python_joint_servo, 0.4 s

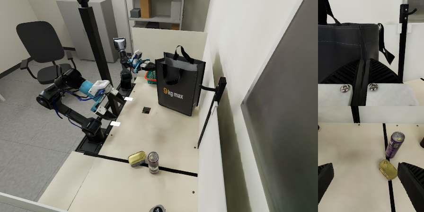R joints -2 40 -66 2 71 -3, 204 -286 323, 76 -1 -65, 0 -100 1, 92. L joints -62 59 -36 -65 -48 64, 298 100 348, 95 -30 10, -30 -95 -5, 0. Camera 500 -743 839, -14 70 -70, 98 20 0
right.servo_j([-0.039, 0.705, -1.157, 0.029, 1.233, -0.049])
right.gripper.move(0.092)
left.servo_j([-1.082, 1.028, -0.622, -1.133, -0.838, 1.109])
left.gripper.move(0.000)

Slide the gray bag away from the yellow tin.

left.servo_j([-1.006, 0.999, -0.543, -1.175, -1.108, 1.080])
